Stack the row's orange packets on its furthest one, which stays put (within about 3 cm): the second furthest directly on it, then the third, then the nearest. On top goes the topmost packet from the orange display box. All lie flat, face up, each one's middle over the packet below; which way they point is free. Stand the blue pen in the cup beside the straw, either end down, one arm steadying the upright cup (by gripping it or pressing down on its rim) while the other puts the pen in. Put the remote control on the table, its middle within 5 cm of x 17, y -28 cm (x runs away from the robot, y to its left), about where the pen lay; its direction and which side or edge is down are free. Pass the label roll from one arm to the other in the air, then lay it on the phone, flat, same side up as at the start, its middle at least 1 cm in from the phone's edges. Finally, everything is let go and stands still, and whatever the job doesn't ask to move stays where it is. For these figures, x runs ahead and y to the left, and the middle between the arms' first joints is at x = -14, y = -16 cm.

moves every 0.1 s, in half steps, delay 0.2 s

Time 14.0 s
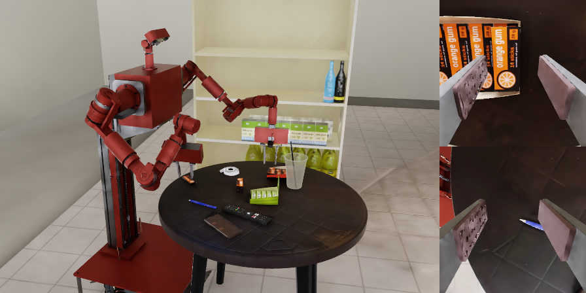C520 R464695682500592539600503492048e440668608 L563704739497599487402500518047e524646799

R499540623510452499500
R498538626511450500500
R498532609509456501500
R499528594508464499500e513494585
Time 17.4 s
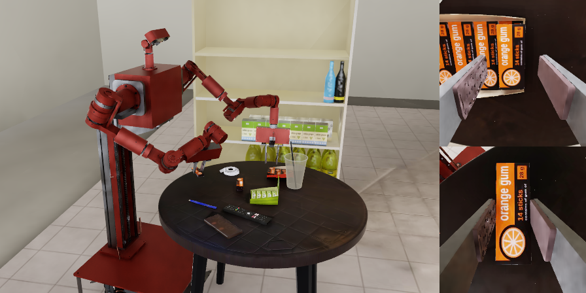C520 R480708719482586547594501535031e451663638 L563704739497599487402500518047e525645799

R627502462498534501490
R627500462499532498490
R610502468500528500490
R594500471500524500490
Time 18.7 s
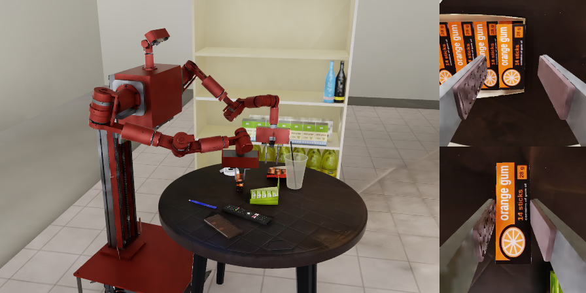C520 R524709705502587549600500496031e462647639 L563704739497599487402500518047e525645799

R500516500
R500510500
hold
hold
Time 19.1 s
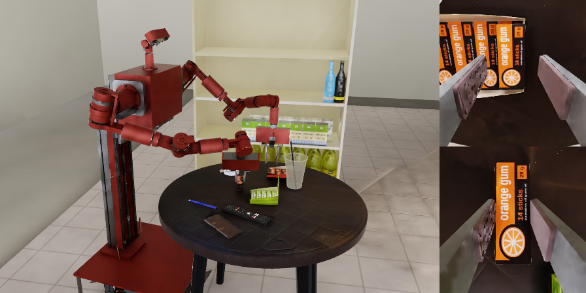C520 R524712705502587550600500496031e462648640 L563704739497599487402500518047e525645799

hold
R500500500500500500518 L502514499
R500500500500500500518 L502526499
R500482500500500500512 L499536498500498500500
R500464500 L501542497
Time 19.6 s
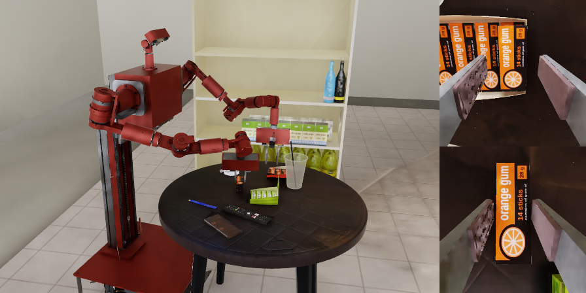C520 R524712705502587550600500496048e461648639 L564706738497599486402500518047e524646799

R477460470495526504500 L500534500
R455460439489550510500 L501524502
R439474417485562512500 L500514500
R430484404484574514500e445564453 L498504501
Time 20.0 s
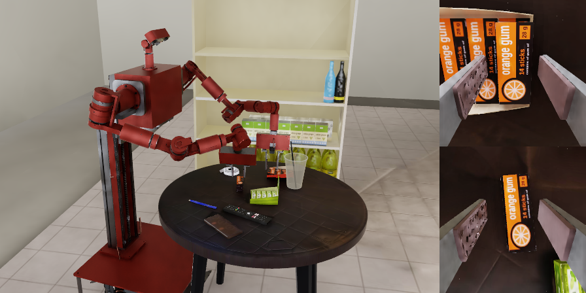C520 R519704700507589545597504477048e458653632 L564713738497599486402500518047e523648799

R426488397482578515500e448558472
R426488399483578517500
R427490401483578517500
R430484404482576515500
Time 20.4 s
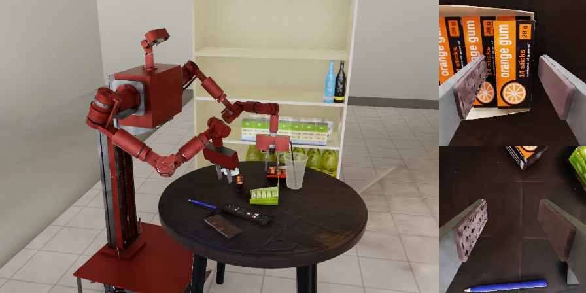C520 R504700679518595526567507426048e449664623 L564714738497599486402500518047e523649799

R434486415484568514500
R444488426487558511500
R464490451492538507500
R479494471495522504500
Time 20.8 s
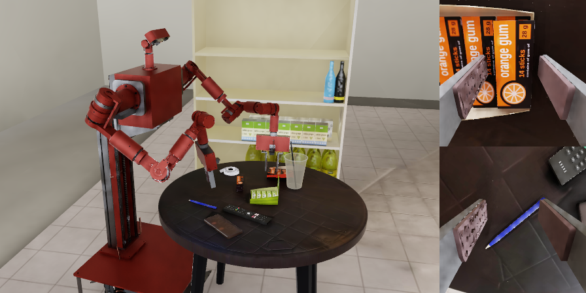C520 R489697661515599505520502402048e446667621 L564714738497599486402500518047e523649799

R489498487498510501500
R497500497
hold
hold
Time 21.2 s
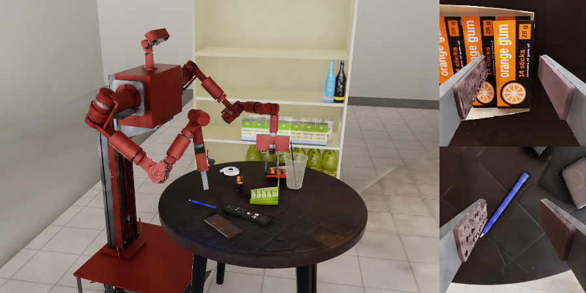C520 R486697657514599501511500401048e445667621 L564714738497599486402500518047e523649799

hold
L500500500500500500460
L500500500500500500460
L500500500500500500467
L500500500500500500467
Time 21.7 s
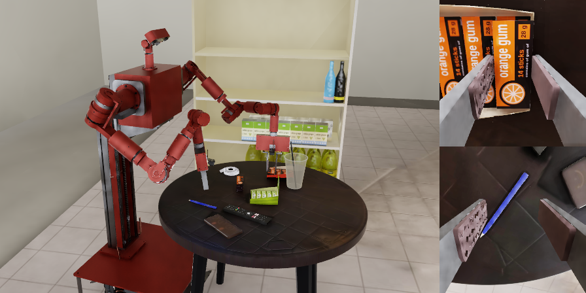C520 R486697657514599501511500401048e445667621 L564714738497599486402500518034e523649799

L500500500500500500467
L500486500
L502470499
L481452494500498500490
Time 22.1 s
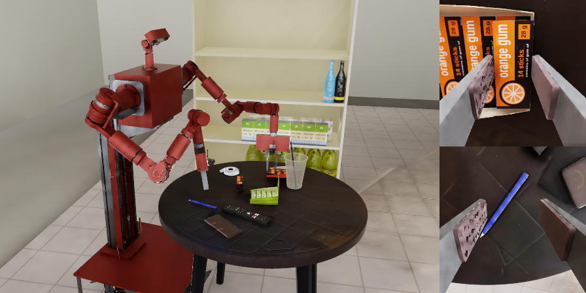C520 R486697657514599501511500401048e445667621 L564713738497599486402500518034e523649799

L459436487
L422466478500494500490
L394498469500490500490
L390508452500494500490
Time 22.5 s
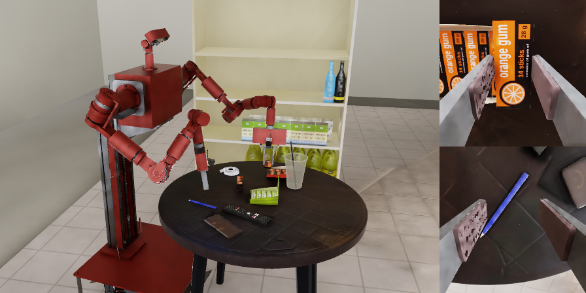C520 R486697657514599501511500401048e445667621 L556702735499599486401501514034e522650797

L398510438501492502490
L415510420501492502490
L430506404500492500490
L446504413500494500490
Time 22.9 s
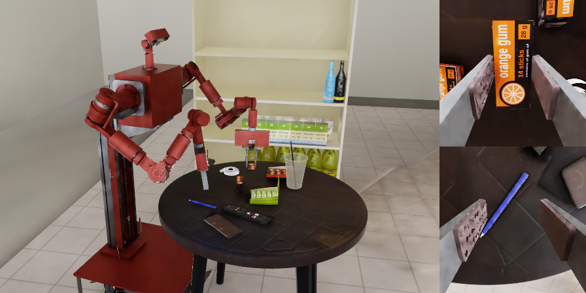C520 R486697657514599501511500401048e445667621 L534705723499599487400500508034e514657789

L460504427500496500490
L474500450
L483500470498498501490
L493500486
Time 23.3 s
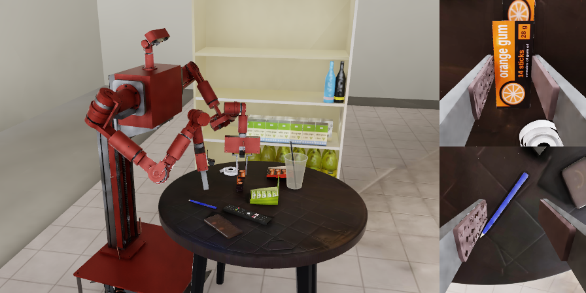C520 R486697657514599501511500401048e445667621 L524706706499599486400500505034e509656777

hold
hold
hold
L498510501
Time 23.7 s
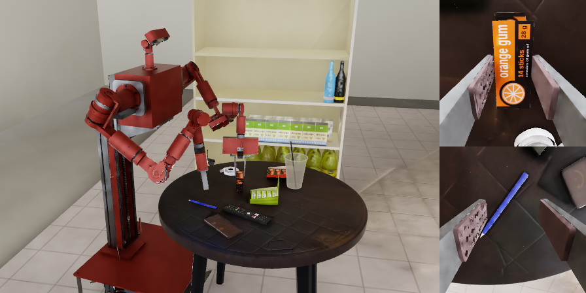C520 R486697657514599501511500401048e445667621 L523706705499599486400499504034e508656775

L498520501
L498520501
L498518501
L500510500
hold
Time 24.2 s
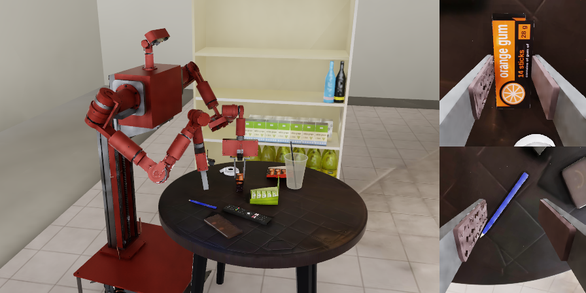C520 R486697657514599501511500401048e445667621 L523709705499599485400499503034e507657776

hold
hold
L500500500502500499514
L501500502502500499514
R506508498499512504500 L503486501500500500510
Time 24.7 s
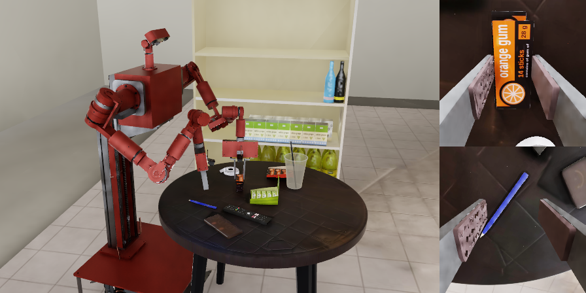C520 R486697657514599501511500401048e445667621 L523710705499599486400499503037e507657776

R509514497501522510500 L500472500
R519530493504542518500 L516442492496492501500
R528544490506562523500 L533418484492486503500
R527544493506562523500 L552406478487478505500e544440497
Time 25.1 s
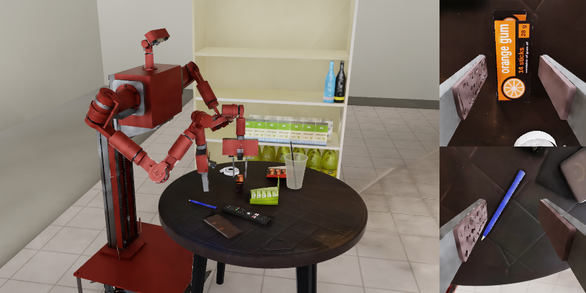C520 R488700655507600500491501400048e445667623 L524704705499599485400499501048e510654775

R525538493505556521500 L565404475483472506500e550430504
R518526496503538516500 L581410484483470506500
R510514499501522508500 L588416490481468507500
R504506499501510504500 L597432504482468509500
